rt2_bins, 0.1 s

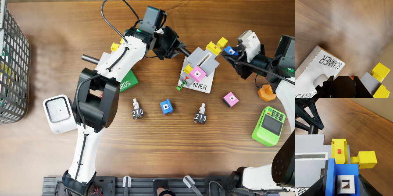R 419 -238 162, 62 56 -55, 69 -72 4, 34. L 484 -82 93, 20 -72 -67, 50 -51 70, 20. Camera 30 32 906, 30 1 -95, 0 -100 -1

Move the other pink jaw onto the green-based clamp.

0 128 128 127 128 129 128 197 128 128 128 128 128 128 219
